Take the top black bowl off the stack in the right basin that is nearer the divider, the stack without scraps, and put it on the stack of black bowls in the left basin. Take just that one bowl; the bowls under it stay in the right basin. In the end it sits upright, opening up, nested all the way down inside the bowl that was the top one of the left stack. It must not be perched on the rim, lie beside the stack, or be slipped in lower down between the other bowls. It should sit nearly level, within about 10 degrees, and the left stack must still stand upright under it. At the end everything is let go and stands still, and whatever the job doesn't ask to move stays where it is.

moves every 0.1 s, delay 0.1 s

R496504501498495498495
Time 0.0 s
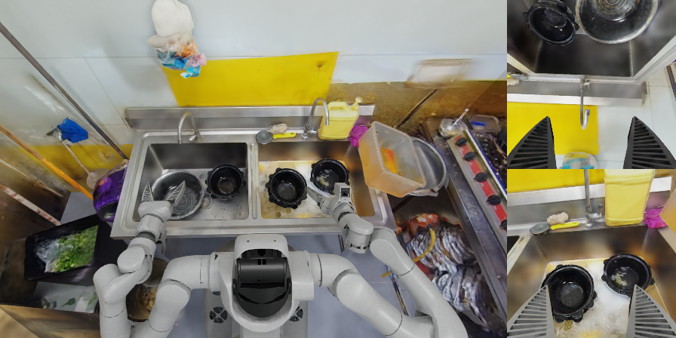C559 R577749376494564576600508501118e629719250 L424720365499536593400504497119e414736227

R493508502496491495495
R489512503494484491486
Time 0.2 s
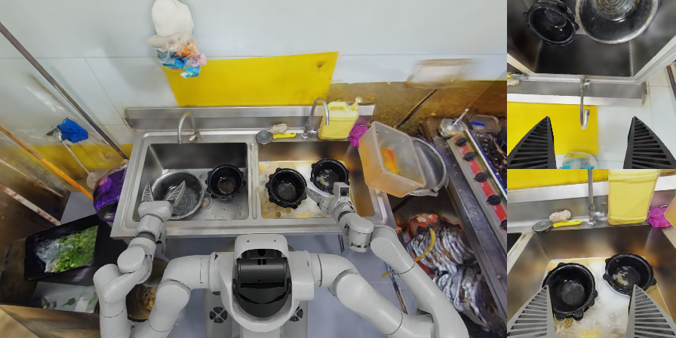C559 R576750376492566575600506505115e630718252 L424720365499536593400504497119e414736227

R483517503492478489488e518472535
R484519504492477488485e517471542
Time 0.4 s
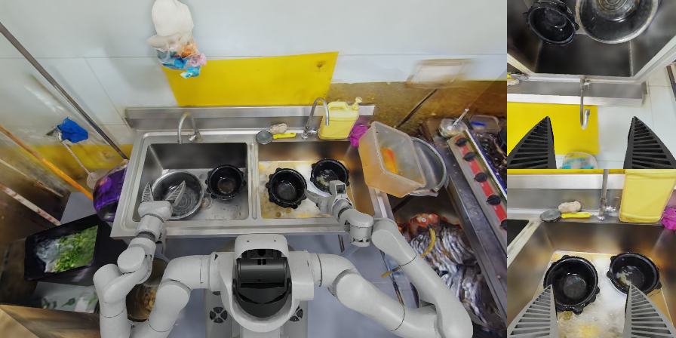C559 R573753377487569571598500518104e633715258 L424720365499536593400504497119e414736227

R482523500490477488490
R483520502490477488485
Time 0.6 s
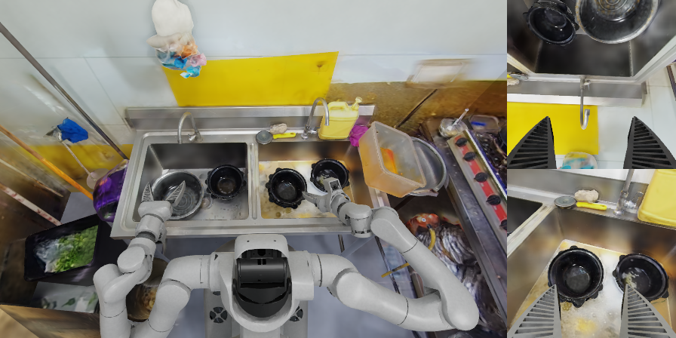C559 R571756377483573566595495530096e636710264 L424720365499536593400504497119e414736227

R483518504491477488489
R482518504492477488485
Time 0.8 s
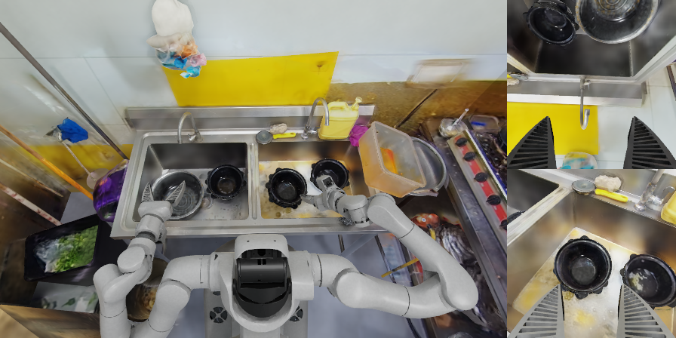C559 R566761378479581555586489549083e637705278 L424720365499536593400504497119e414736227

R483518502494476490490
R489510502495486493500
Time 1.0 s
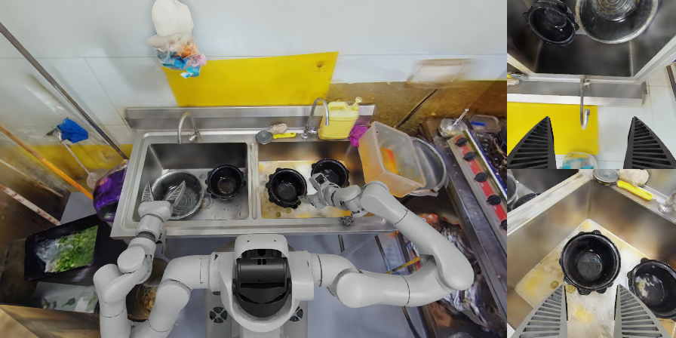C559 R563765378477585547576485564072e637702287 L424720365499536593400504497119e414736227

R491509501497486495489
R494502505497490494489e498516547
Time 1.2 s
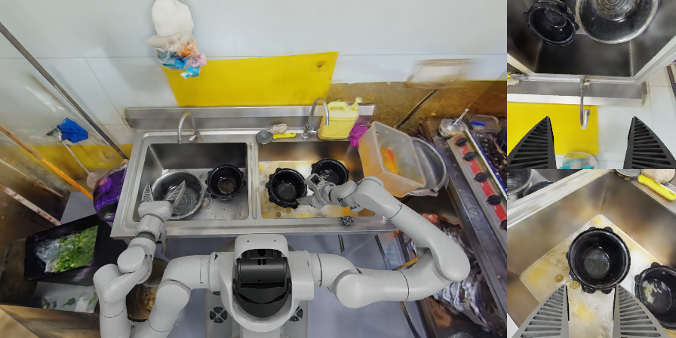C559 R561769377475587541568485572067e636702292 L424720365499536593400504497119e414736227

R496490510498497494500e498510549
R493490517501494494500e498504552
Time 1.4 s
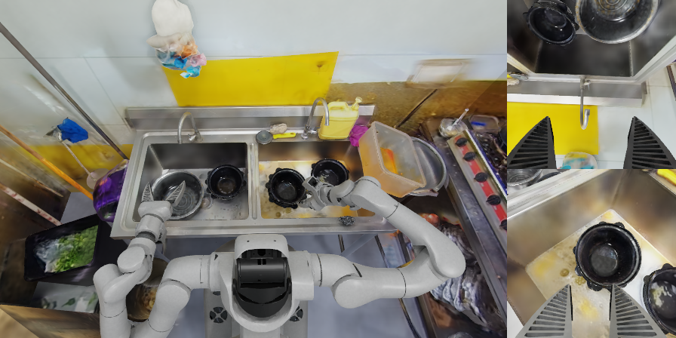C559 R559773375474589537564487576058e636705295 L424720365499536593400504497119e414736227

R492489519502492493500e498498549
R493486518503493494500e498495541
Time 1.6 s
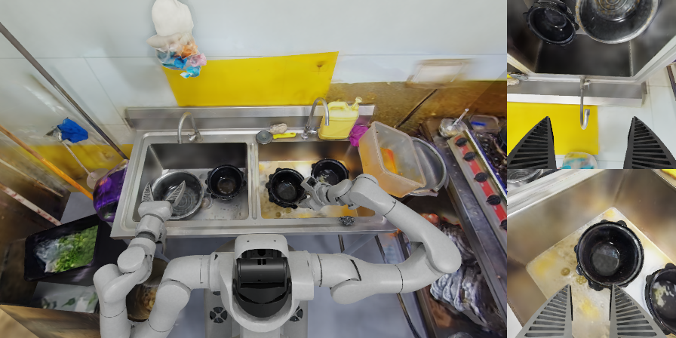C559 R559774375474590536563488577058e636707298 L424720365499536593400504497119e414736227

R496483517504495495500e499492533
R498482516504496496500e499491524
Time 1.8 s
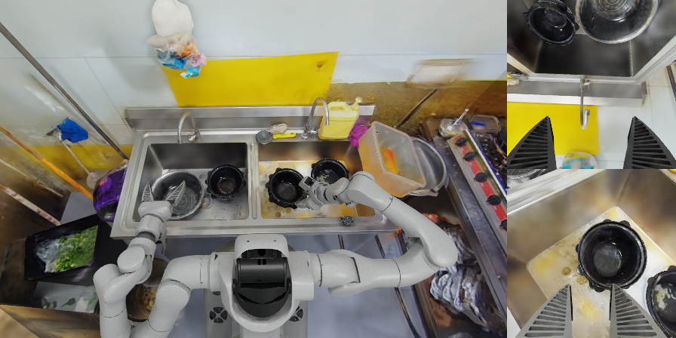C559 R558775375475590535561487578058e635707302 L424720365499536593400504497119e414736227

R500481516504498497500e500492515
R501482515505499499500
